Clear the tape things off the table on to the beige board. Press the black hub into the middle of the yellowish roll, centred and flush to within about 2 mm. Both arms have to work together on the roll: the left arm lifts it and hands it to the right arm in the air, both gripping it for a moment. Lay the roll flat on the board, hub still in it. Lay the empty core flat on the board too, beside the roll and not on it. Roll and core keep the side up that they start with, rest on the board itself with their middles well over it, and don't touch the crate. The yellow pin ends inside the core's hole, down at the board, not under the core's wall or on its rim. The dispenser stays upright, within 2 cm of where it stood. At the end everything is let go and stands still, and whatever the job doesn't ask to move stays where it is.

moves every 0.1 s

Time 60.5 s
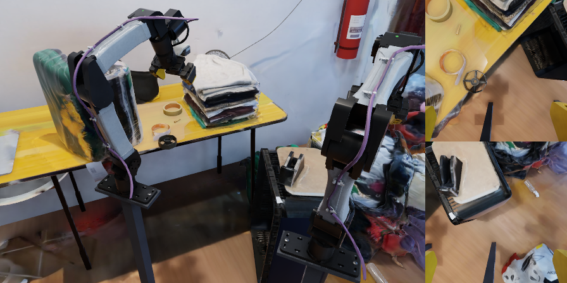C535 R611609434518589541592500460093 L471610495517588544592502462093

L497513502499496500500
L494526504499492499500
L491536506499489499500
L490533508501486497500
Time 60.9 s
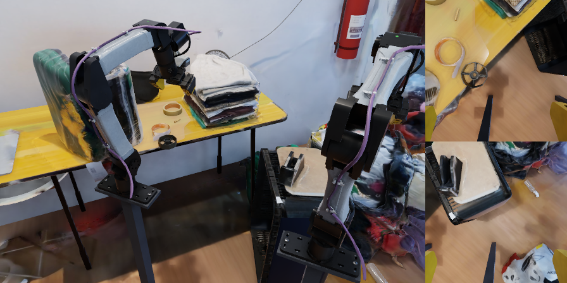C535 R611609434518589541592500460093 L469622494512592538594502466093

L491527512504485495500
L491526513505484495500
L490527514505484495460
L491528514505484495460
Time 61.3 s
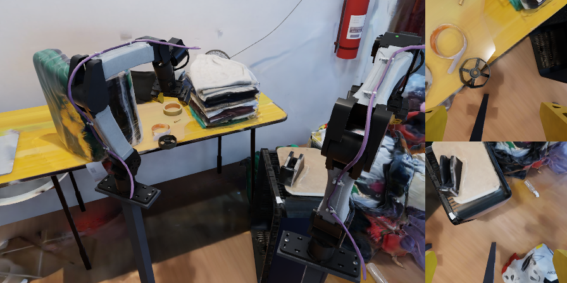C535 R611609434518589541592500460093 L466633495508592538597501477075

L491528514505484495461
L491528514505484495481
L491528515505484496490
L491528515505483496500
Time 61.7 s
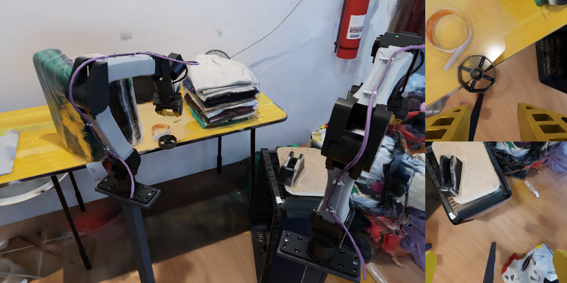C535 R611609434518589541592500460093 L463647497504593538600499492036

L491528515506483496500
L490530515505483496500
L490532515504484497500
L491530516504485497500
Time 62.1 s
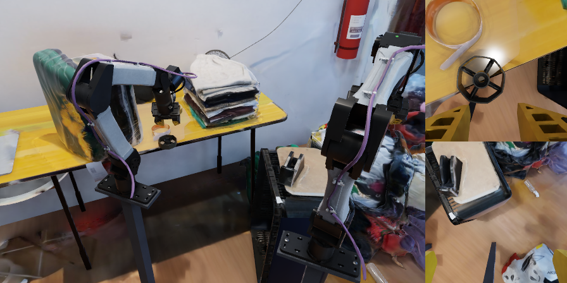C535 R611609434518589541592500460093 L459658499501592539600496506036

L494523514504488498500
L495518513504489498500
L495514512504490498500
L494514510503491499500
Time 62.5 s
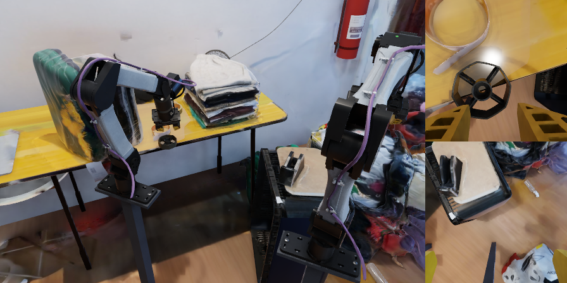C535 R611609434518589541592500460093 L459665501500592540599494514036

L493514507502492500500
L494511507502493500500
L494508506502494501500
L494507505502494501500
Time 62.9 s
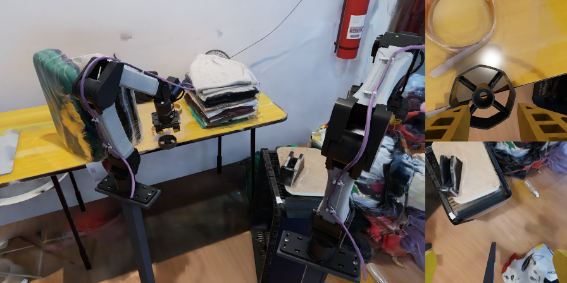C535 R611609434518589541592500460093 L458668502499592540598493518036

L494508504501494501500
L493510504501494501500
L493510504501494501500
L493507503501495501500
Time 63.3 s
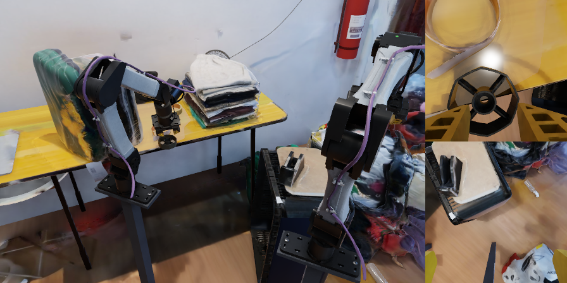C535 R611609434518589541592500460093 L457670502499592540597492521036

L494504503501496502500
L495502503501497502500
L495502502501497502500
L495501502501497502500
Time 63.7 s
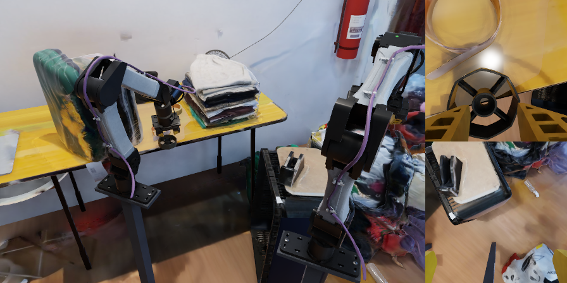C535 R611609434518589541592500460093 L457671503498591540597492522036

L495501501501497502500
L495502501
L496502500
L498501500
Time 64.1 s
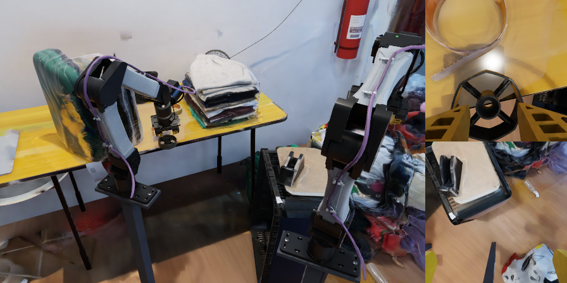C535 R611609434518589541592500460093 L456671503496591541597493524036

hold
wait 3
L500503499498500500500
L500506498497501501500
L500508498496501501500
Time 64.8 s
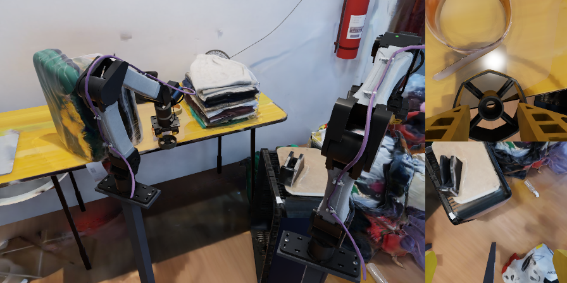C535 R611609434518589541592500460093 L456672503495592540597495525036

L500506498497501501500
L501505498
L501504498498501500500
L501504498
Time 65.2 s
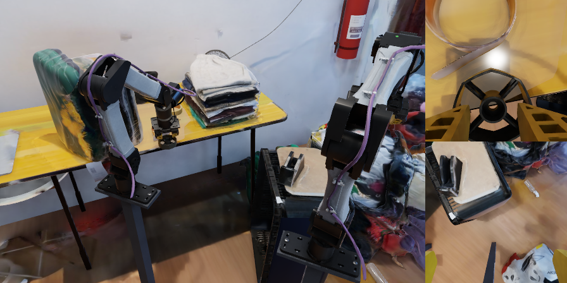C535 R611609434518589541592500460093 L455674502494592538597496525036

L501503498
L502501498
L502501499
L502501499
L502501499
L502501499
L502501499
L502500499
L501500499
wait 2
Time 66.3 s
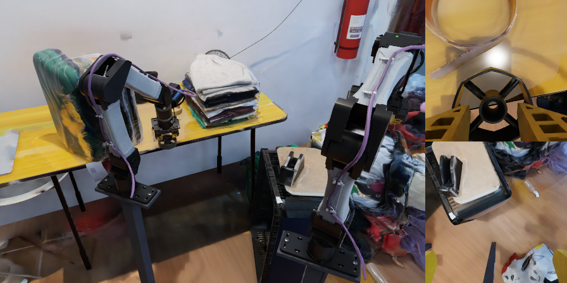C535 R611609434518589541592500460093 L456675502494593537597496525036

hold
hold
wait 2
L500503499499500501500
L500506499498500502500
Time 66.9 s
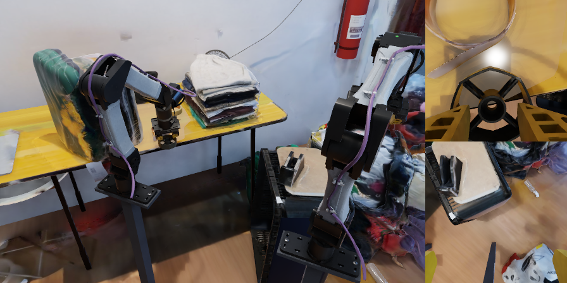C535 R611609434518589541592500460093 L456675502494593536597496525036

L500509499496500503500
L500509500496500503500
L500506501497500502500
L501502503
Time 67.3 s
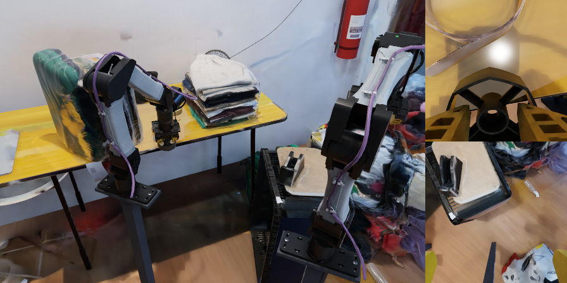C535 R611609434518589541592500460093 L455678501492594532597500525036

L501499503
L502499503
L502499503
L502499503
L502499503
L502499503
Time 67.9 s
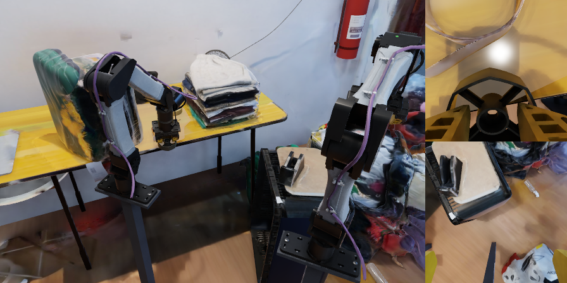C535 R611609434518589541592500460093 L455678501492594532597500525035

L501499502
hold
hold
hold
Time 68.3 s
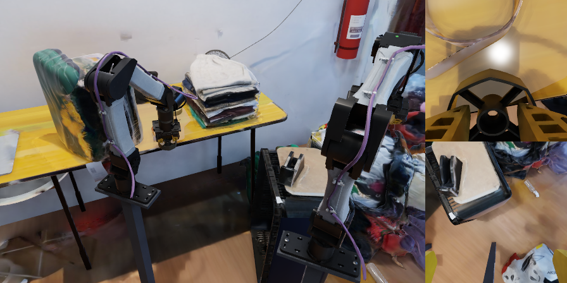C535 R611609434518589541592500460093 L456678502492594532597500525035

L499499500500500501465
L499500500500500501465
L499499500500500500476
L499499500500500500476
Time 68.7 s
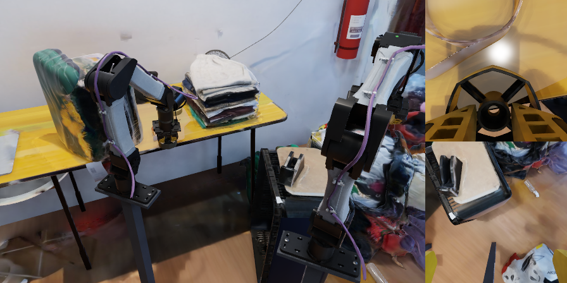C535 R611609434518589541592500460093 L456678502492594532597500525025

L500499500500500500476
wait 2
L499485500
L500471500
L500464505500501501490
L498462508501502501490
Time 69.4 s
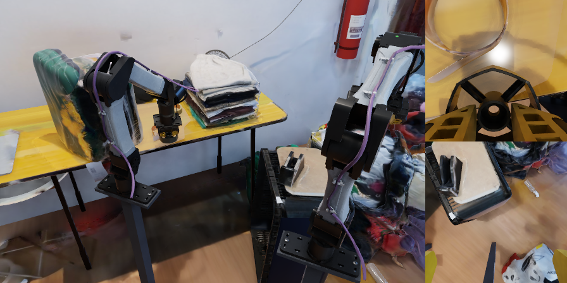C535 R611609434518589541592500460093 L457671505493594533597499524025

L495472516500504503490
L491482523498505504490
L491489530498506505490
L493496533497508506490
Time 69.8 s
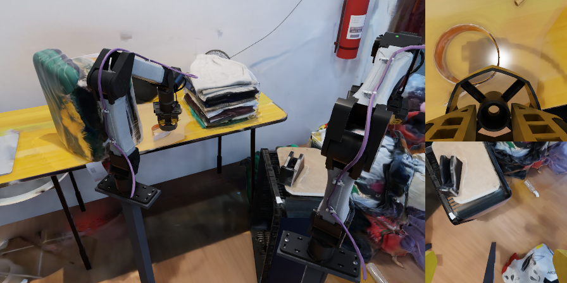C535 R611609434518589541592500460093 L456664515491593535598501521025

L494498533497509506490
L495496535498509505490
L495496537498509505490
L495497537498509505490
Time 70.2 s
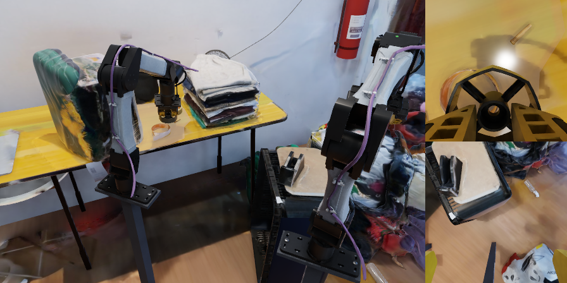C535 R611609434518589541592500460093 L454663528489593536599506513025

L496499537498509505490
L495500536498509505490
L495501536498509505490
L495502536498509505490
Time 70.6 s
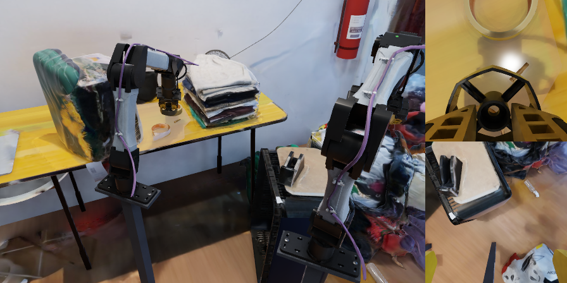C535 R611609434518589541592500460093 L453662542488592537599511506025

L495504536498509505490
L495505536498508505490
L494507535497508505490
L494508532497507505490
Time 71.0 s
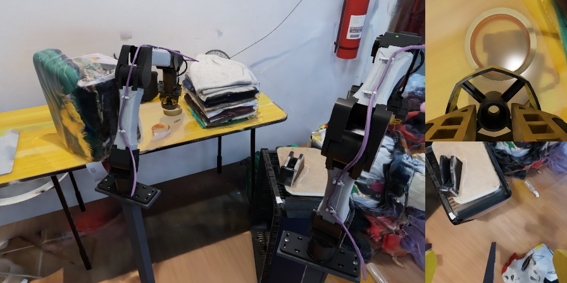C535 R611609434518589541592500460093 L452662555487592538599515498025

L495508522497506504490
L495509516497505503490
L496508513497504503490
L496508514498504503490
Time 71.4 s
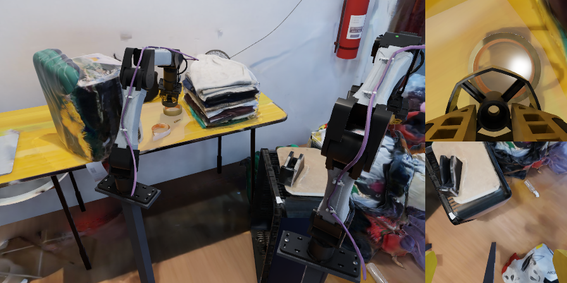C535 R611609434518589541592500460093 L452663563487591538598517493025

L496508512498503502490
L495509509497502502490
L496507506498501502490
L496507505
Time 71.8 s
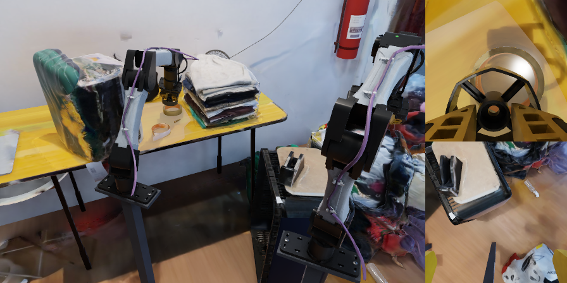C535 R611609434518589541592500460093 L451664566486591539598519490025

L496508505498501501490
L496508508498501501490
L496509508
L496508504
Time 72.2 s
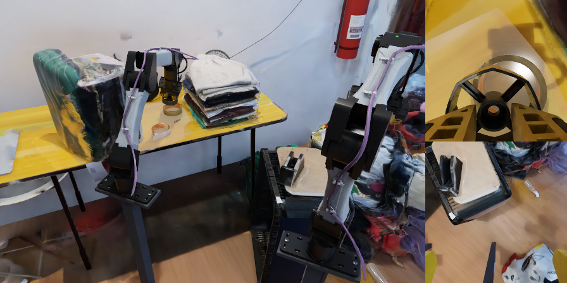C535 R611609434518589541592500460093 L451665569486591539597519489025

L497508500
L498506499
L498506499
L498506500
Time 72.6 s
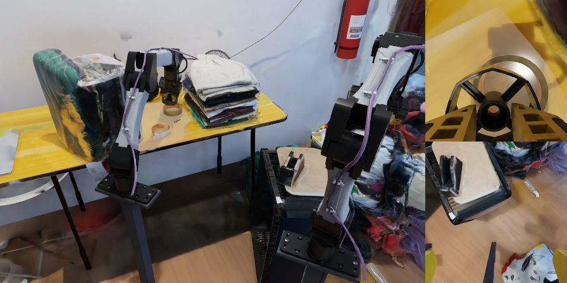C535 R611609434518589541592500460093 L451665569486591538597520489025

L498506499
L498506499
L498504499
L499502500
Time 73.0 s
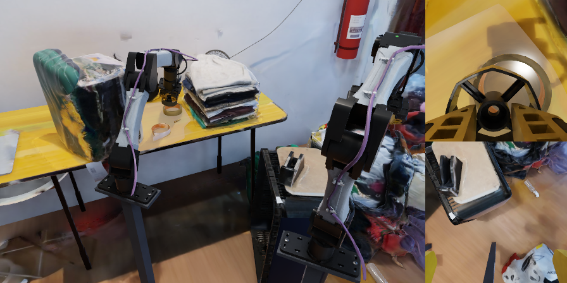C535 R611609434518589541592500460093 L450666569486592537597520489025

hold
hold
hold
hold
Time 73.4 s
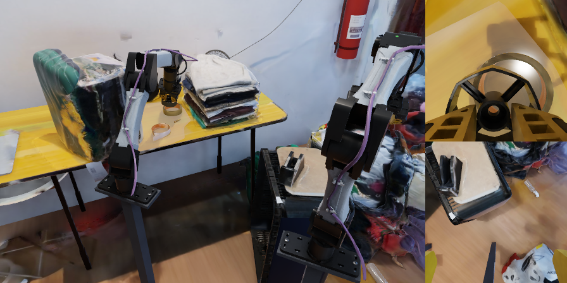C535 R611609434518589541592500460093 L450667569485592537597520489025

hold
L502503500500501500490
L502507500499501501490
L502507500
L503509501
L503509501499501501490
L503506502
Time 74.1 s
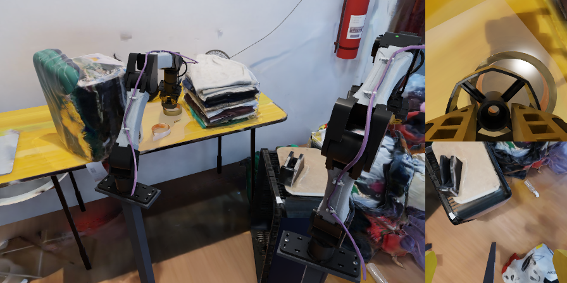C535 R611609434518589541592500460093 L450669568485593535597520488025

L503506503
L503507503500500500490
L503506503
L503505503500500500490
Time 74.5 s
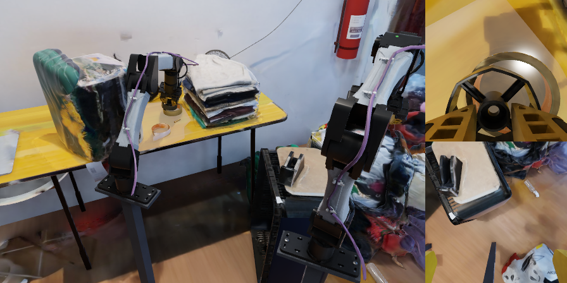C535 R611609434518589541592500460093 L450672569485593534597520488025

L502502502
L502500502
L502500501
L503500501
L502500501
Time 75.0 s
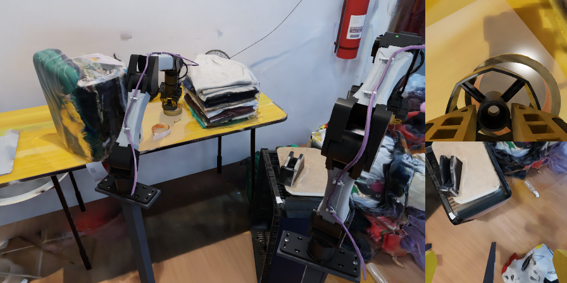C535 R611609434518589541592500460093 L450672569485593534597520488025

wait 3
L504501499500501500490
L507500499
L510500498500502500490
L512500498
L513500497500503500490
